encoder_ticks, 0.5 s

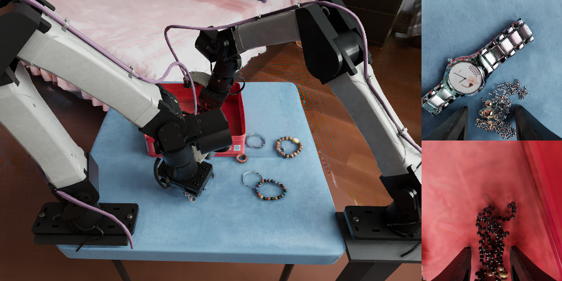R joints 43 141 114 -47 -10 -26, 376 77 17, 9 31 -95, 94 -33 -2, 32. L joints -72 82 32 -32 -9 -46, 91 109 14, 19 -9 -98, -44 -90 0, 38. Camera -314 47 557, 72 3 -70, 2 -100 -1
2538,3654,3346,1519,1939,1750,32,1224,2975,2408,1686,1949,1528,38

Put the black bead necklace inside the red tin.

2535,3609,3395,1422,1950,1769,33,1224,2978,2400,1697,1952,1527,35
